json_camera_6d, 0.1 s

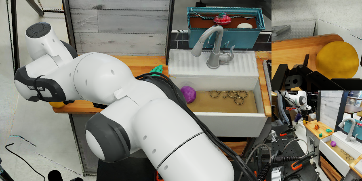R -262 29 1452, 0 57 82, -99 -12 9, 87. Camera 1232, 0 -57 -82
{"arm": {"position": [-0.262, 0.029, 1.452], "rotation": [-0.144, 0.814, -0.563, -0.990, -0.116, 0.086], "gripper": 0.087}}

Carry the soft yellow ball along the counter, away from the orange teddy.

{"arm": {"position": [-0.262, 0.027, 1.449], "rotation": [-0.144, 0.814, -0.563, -0.990, -0.116, 0.086], "gripper": 0.090}}
